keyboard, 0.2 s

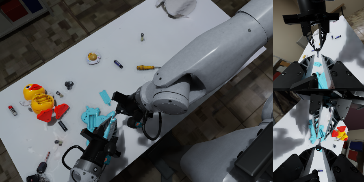R -55 581 116, -57 82 -2, -79 -54 30, 18. L -82 588 84, 29 40 87, 67 56 -48, 20. Camera 747, 0 95 31, 100 0 0

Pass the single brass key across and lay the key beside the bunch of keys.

R> x12 L> d1 f1 w3 x1
